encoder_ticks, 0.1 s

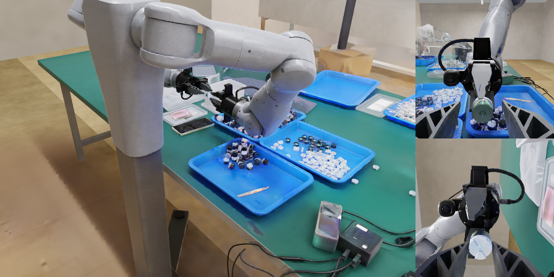R joints -13 -58 -46 -85 147 16 56, 337 67 160, 0 100 -1, 0 -1 -100, 18. L joints 37 -31 8 -78 -77 -43 -64, 336 96 162, 1 -100 1, -100 -1 0, 37. Camera -391 -798 651, 55 66 -51, 77 -63 0
1900,1392,1523,1079,3719,2226,2685,18,2469,1691,2143,1164,1169,1558,1316,37

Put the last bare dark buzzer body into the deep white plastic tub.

1900,1392,1523,1079,3719,2227,2685,0,2470,1691,2143,1164,1172,1560,1315,38
